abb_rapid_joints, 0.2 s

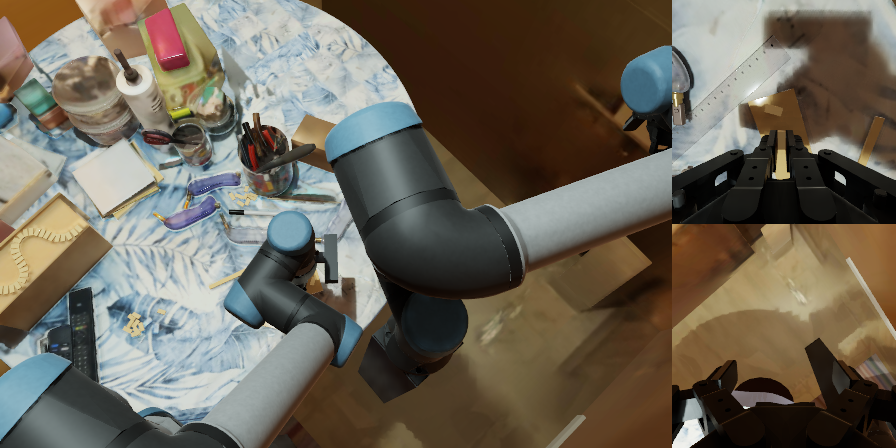R joints -290 -100 100 -90 -90 18, -15 -667 338, 0 0 -100, -79 61 0, 85. L joints -252 -84 132 -138 -90 57, 253 -114 49, 0 0 -100, -78 63 0, 8. Camera -21 18 1106, 29 -24 -93, -64 -77 0
T_ROB_R: MoveAbsJ [-289.9,-100.0,100.0,-90.0,-90.0,18.1], vmax, fine, tool0;
T_ROB_R: g_MoveTo 84.9;
T_ROB_L: MoveAbsJ [-252.2,-83.8,132.3,-138.3,-90.0,56.8], vmax, fine, tool0;
T_ROB_L: g_MoveTo 8.1;

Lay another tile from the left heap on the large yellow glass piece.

T_ROB_L: MoveAbsJ [-252.2,-83.3,132.5,-139.0,-90.0,56.8], vmax, fine, tool0;
T_ROB_L: g_MoveTo 0.3;
